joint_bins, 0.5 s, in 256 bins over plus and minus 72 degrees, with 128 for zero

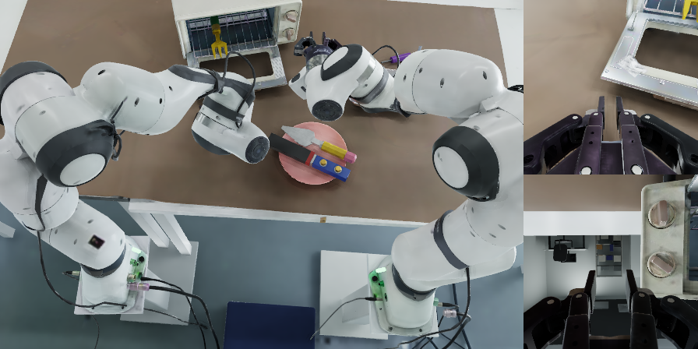R joints 8 5 22 -129 -124 146 -41, 608 -120 156, 93 2 -37, -2 100 1, 32. L joints -31 4 -23 -143 73 120 -141, 425 189 28, 65 49 -58, 59 -81 -3, 15. Camera -223 -1 1111, 38 1 -92, 7 -100 2

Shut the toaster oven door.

128 128 128 128 128 128 128 93 128 130 128 129 129 128 126 46
